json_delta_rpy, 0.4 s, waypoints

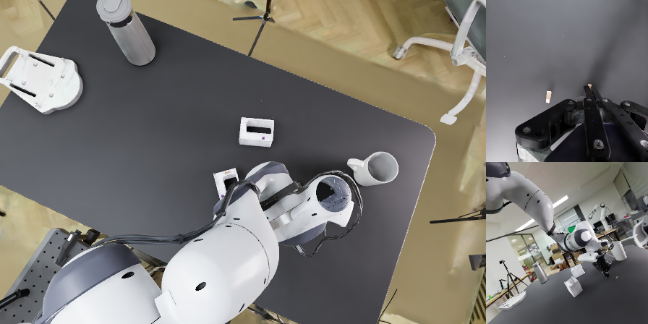R 538 -284 13, 0 0 -100, 65 76 0, 4. Camera 400 -163 964, 18 9 -98, 47 -88 0

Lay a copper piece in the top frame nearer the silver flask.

{"arm": {"position": {"x": 1.0, "y": 5.5, "z": 68.8}, "rotation": {"roll": 0.1, "pitch": 0.2, "yaw": 11.1}, "grip": 0.00}}
